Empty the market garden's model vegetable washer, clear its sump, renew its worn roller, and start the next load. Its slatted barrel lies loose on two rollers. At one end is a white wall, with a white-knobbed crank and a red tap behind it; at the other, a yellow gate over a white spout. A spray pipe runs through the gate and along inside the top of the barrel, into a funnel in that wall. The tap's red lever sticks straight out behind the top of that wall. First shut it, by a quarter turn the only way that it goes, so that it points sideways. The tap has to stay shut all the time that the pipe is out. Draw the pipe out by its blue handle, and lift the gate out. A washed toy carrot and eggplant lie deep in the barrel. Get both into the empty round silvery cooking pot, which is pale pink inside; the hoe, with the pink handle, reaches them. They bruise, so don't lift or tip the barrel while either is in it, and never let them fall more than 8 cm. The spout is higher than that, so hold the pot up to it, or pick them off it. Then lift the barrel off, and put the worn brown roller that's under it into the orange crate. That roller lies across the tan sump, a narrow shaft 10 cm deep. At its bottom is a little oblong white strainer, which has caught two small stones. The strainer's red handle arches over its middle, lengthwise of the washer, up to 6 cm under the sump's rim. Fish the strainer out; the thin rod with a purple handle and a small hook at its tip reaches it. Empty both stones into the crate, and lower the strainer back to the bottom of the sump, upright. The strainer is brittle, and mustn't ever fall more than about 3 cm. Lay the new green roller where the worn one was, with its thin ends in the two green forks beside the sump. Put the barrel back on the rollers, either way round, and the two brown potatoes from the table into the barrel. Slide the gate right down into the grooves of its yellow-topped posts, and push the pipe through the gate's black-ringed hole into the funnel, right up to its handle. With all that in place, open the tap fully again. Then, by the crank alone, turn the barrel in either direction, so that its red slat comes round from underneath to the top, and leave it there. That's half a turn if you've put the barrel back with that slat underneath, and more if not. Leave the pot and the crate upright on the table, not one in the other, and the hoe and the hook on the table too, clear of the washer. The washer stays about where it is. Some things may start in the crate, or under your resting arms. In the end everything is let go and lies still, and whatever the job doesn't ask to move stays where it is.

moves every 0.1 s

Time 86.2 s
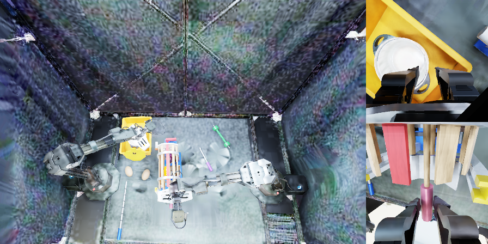C563 R488765279479596482597523506017 L440786361501597525435482574025

R499481499499500504490
R498481500499501505490
R498481500499501505490
R499481500500500505490
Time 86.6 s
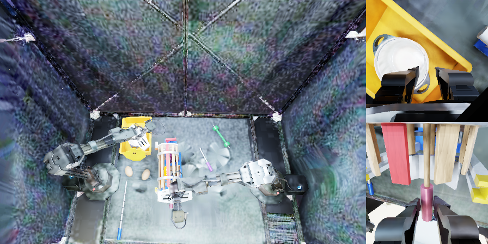C563 R488765279479596482597523506017 L440786361501597525435482574025

R498481500499500505490
R499481500499500505490
R499481500499500504490
R499481500500500504490
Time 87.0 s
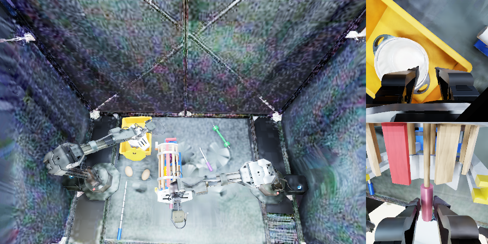C563 R488765278479596482597523506017 L440786361501597525435482574025

R499481500500500504490
R498481500500500505490
R497481500499501505490
R498481500499501505490
R498481498499500505490
R499481495500500505490
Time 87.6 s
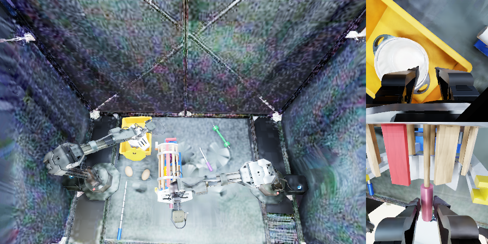C563 R488765279479596482597523506017 L440786361501597525435482574025

R499480492500500505490
R499480490500500505490
R500481487500499505490
R500481485499498505490
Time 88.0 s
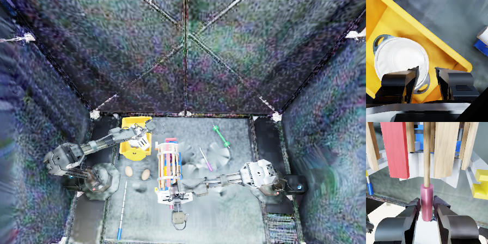C563 R488765277479596483597523506017 L440786361501597525435482574025

R500481486499499505490
R501481486499499505490
R501481485499499505490
R501481486500499505490
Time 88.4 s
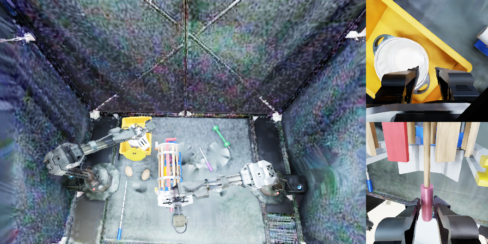C563 R488765274478596483597523507017 L440786361501597525435482574025

R502481485499499504490
R502481486499499504490
R502481486499499504490
R502481485499499505490
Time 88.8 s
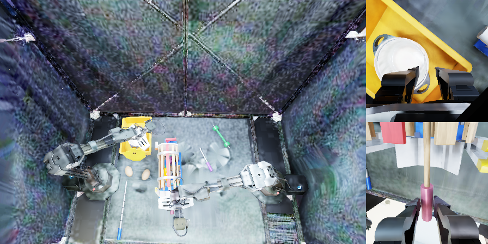C563 R489765272478596483597523508017 L440786361501597525435482574025

R501481485499499505490
R502480485499499505490
R503481485499499504490
R502481486499499504490
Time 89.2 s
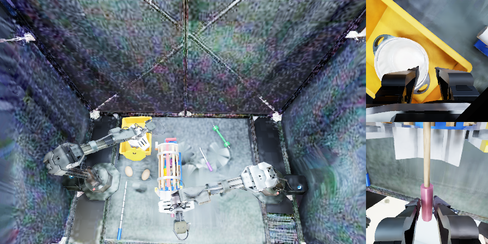C563 R489765269478596483597523509017 L440786361501597525435482574025

R502481486499499504490
R502481486499499505490
R502481485499499505490
R502480485498499505490
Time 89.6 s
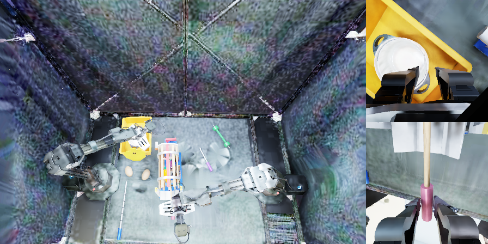C563 R490765266478596483597524509017 L440786361501597525435482574025

R503481485498498504490
R503481485498499504490
R503481484499499504490
R503481484499498504490
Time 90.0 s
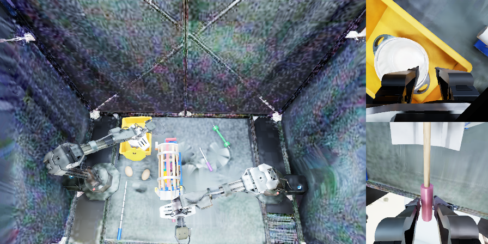C563 R491765263479596483597523510017 L440786361501597525435482574025

R503481484499498504490
R502481486499499505490
R501481486498499505490
R502481485498499505490
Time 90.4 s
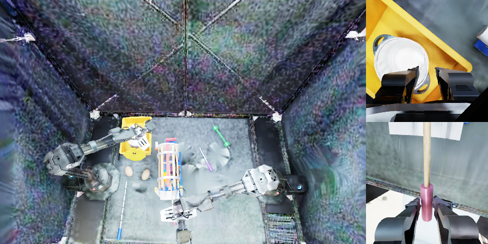C563 R492765261479596483597523511017 L440786361501597525435482574025

R503481486498499504490
R503481485498498504490
R504481485498498504490
R503480485498498504490
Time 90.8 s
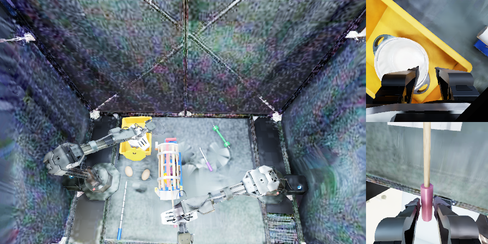C563 R493765258479596482596523513017 L440786361501597525435482574025

R503481484498499504490
R503482484498499504490
R503481485498498505490
R503481485499498505490
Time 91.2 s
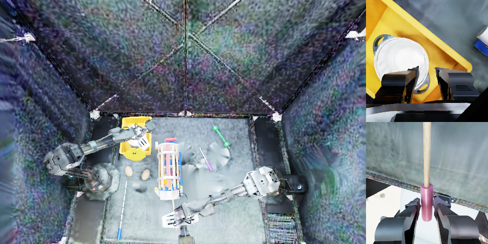C563 R494765255479596482596523514017 L440786361501597525435482574025

R503481485498498504490
R503481485498498504490
R502481489498499504490
R501481491498500505490
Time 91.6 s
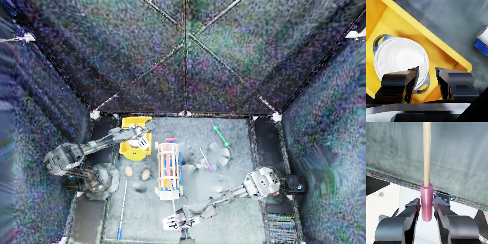C563 R495765253480596482596523515017 L440786361501597525435482574025

R500481492498500505490
R500481493498500505490
R501481494498499504490
R501481494498499504490
R501481494499499504490
R501481494498499504490
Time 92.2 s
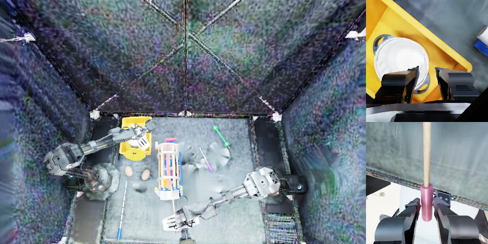C563 R494765253479596482596523515017 L440786361501597525435482574025

R500481494498499504490
R500481493498499504490
R500482494498499504490
R500482494498499504490
R500481494498499505490
R500482494498500504490
R500481494498500504490
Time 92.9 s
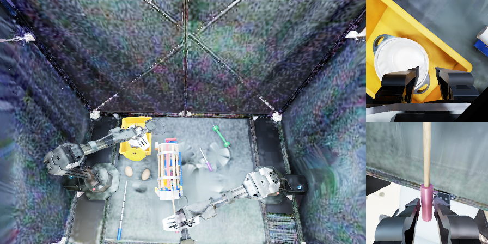C563 R495765253479596482596523515017 L440786361501597525435482574025

R500481494498499504490
R500482494498499504490
R500482494498500504490
R500482494498500504490
R500480494498499505490
R500482494498499504490
R501482494499499504490
R500482494499499504490
R500482494498499504490
R499481494498500505490
R500481494498499505490
R500482494498499504490
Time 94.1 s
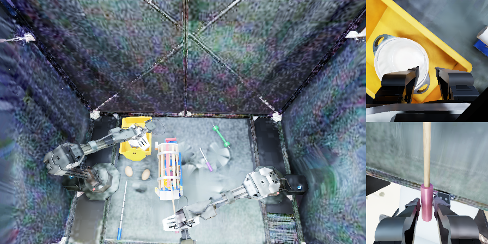C563 R494765253479596482596523515017 L440786361501597525435482574025

R500481495499499504490
R501481494498499504490
R500481495498500505490
R500481494498499505490
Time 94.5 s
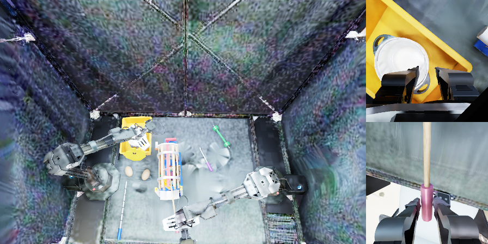C563 R494765253479596482596523515017 L440786361501597525435482574025

R500481494498499504490
R501481494499499504490
R501480494498499504490
R500481495498500504490
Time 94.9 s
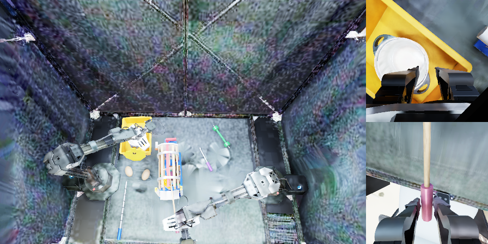C563 R495765253480596482596523515017 L440786361501597525435482574025

R499480494498500505490
R500482495498500504490
R500480494498499505490 L498509501
R500480495498500505490 L497515502
R500482495498500504490 L496515501
R500480495498499504490 L495517500
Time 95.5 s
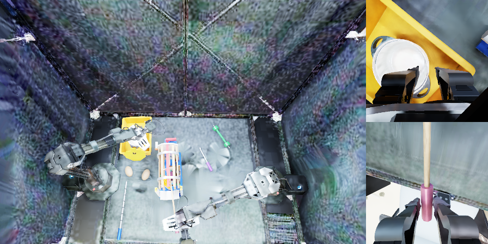C563 R494765253479596481596523515017 L440789362502597525435482574025

R500480495498499504490 L495517500
R500480495499500504490 L494517500
R500481494498500505490 L495514500
R499481495498499505490 L496512499
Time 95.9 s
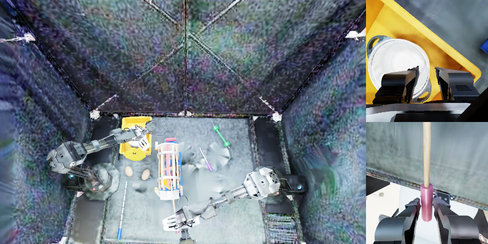C563 R495765253480596482596523515017 L440793362502597525435482574025

R499481494498499505490 L496511499
R500482495499499504490 L496511498
R500482495499500504490 L496511499
R500481495498499504490 L495511499
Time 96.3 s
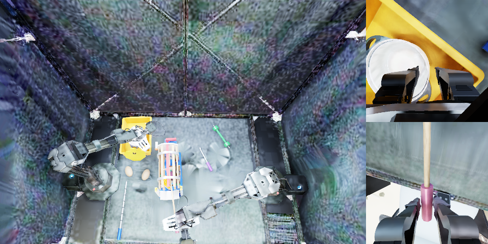C563 R495765253480596482596523515017 L440795363502597525435482574025

R500481494498499504490 L495510498
R500481493498499505490 L495508498
R500482494499499504490 L496506498
R500481494498499504490 L496506498
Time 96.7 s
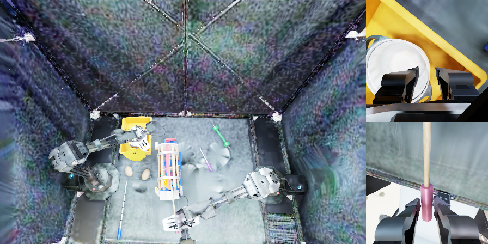C563 R495765253480596482596523515017 L440796363502597525435482574025

R500481495498499504490 L496505497
R499481494498499505490 L496505497
R499481495498500505490 L496505497
R499481494498499505490 L496505498
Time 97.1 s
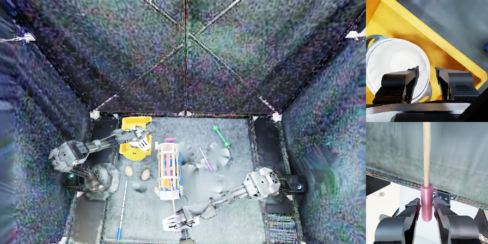C563 R494765253479596481596523515017 L440796363502597525435482574025

R500481495499499505490 L496504498
R501481494499499504490 L496504498
R500481495498499504490 L497504498
R501481495498499504490 L496505498
R500481495498499505490 L496504498
R499481495498500505490 L497504497
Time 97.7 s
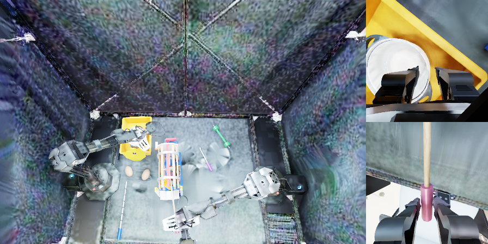C563 R494765253479596481596523515017 L440796363502597525435482574025

R500481495499500504490 L496505498
R501481495499499504490 L496504498
R500481495499499504490 L497504497
R500481494498499505490 L496505498
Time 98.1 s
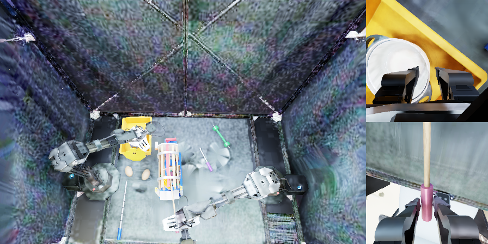C563 R495765253480596482596523515017 L440796363502597525435482574025

R499481494498499505490 L496505498
R500481494498499505490 L496504498
R501481495498499504490 L496504498
R501482495498499504490 L496504498
R501481495499499504490 L496505498
R500480495499500504490 L496504498
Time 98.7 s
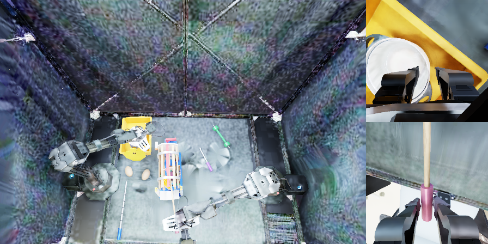C563 R494765253479596482596523515017 L439796363502597525435482574025

R500481495498499504490 L497504498
R500481494498499505490 L497503498
R499480494498499505490 L498503498
R499481495499499505490 L498504498
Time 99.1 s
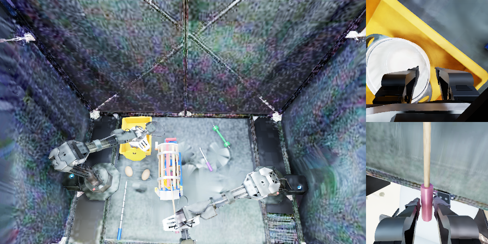C563 R494765253479596482596523515017 L439796363502597525435482574025

R501481495499499504490 L497503498
R500481495498499504490 L497503499
R500481494498499504490 L497505498499499501475
R500481494498499504490 L495507497499499501475
R500481495499499505490 L496506497499500501487
